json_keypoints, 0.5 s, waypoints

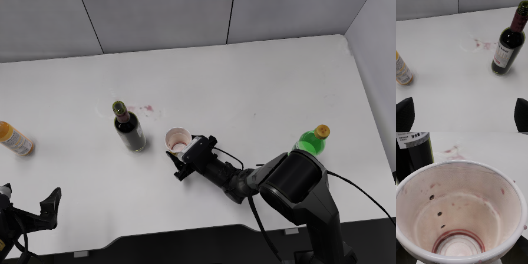R 338 -4 48, 67 62 -41, 68 -73 -1, 62. L 184 276 281, 76 -12 -64, -17 -99 -1, 91. Camera 18 -27 925, 38 -3 -93, -9 -100 0
{"right": {"points": [257.9, -79.2, 96.9, 310.0, 25.5, 47.9, 365.7, -34.4, 47.4]}, "left": {"points": [92.2, 290.6, 357.7, 174.5, 221.2, 280.9, 192.9, 330.9, 282.0]}}

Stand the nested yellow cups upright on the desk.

{"right": {"points": [260.8, -77.7, 84.6, 314.4, 27.1, 37.6, 369.6, -32.7, 37.7]}, "left": {"points": [91.9, 290.1, 356.8, 174.8, 220.6, 280.4, 193.1, 331.2, 281.9]}}
